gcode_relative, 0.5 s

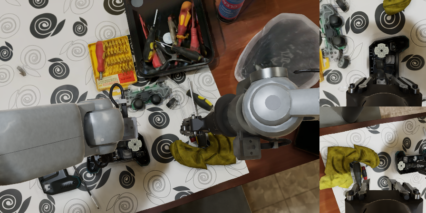R 325 -95 107, 12 32 -94, 20 92 34, 42. L 361 91 20, 0 0 -100, -98 19 0, 20. Camera 231 11 999, 19 -6 -98, -33 -95 0

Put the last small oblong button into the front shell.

T1 G91 G1 X0.0 Y0.0 Z0.0 A0.0 B0.0 C0.0 S42.9
T2 G91 G1 X0.3 Y0.0 Z3.4 A0.0 B0.1 C0.0 S24.9
